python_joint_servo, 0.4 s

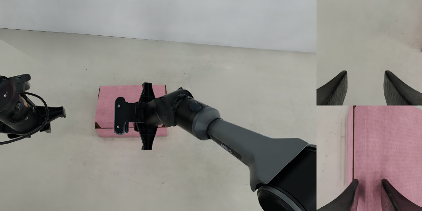R joints 45 114 -80 13 29 -65, 339 65 97, 29 42 -86, 93 8 35, 23. L joints -5 81 -51 5 57 -28, 264 295 144, 14 7 -99, 36 -93 -1, 39. Camera 21 -21 713, 51 5 -86, 9 -100 0
right.servo_j([0.780, 1.993, -1.396, 0.234, 0.504, -1.141])
right.gripper.move(0.023)
left.servo_j([-0.094, 1.414, -0.898, 0.089, 1.000, -0.487])
left.gripper.move(0.039)

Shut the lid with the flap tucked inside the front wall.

right.servo_j([0.785, 1.997, -1.369, 0.240, 0.474, -1.148])
right.gripper.move(0.022)
left.gripper.move(0.040)
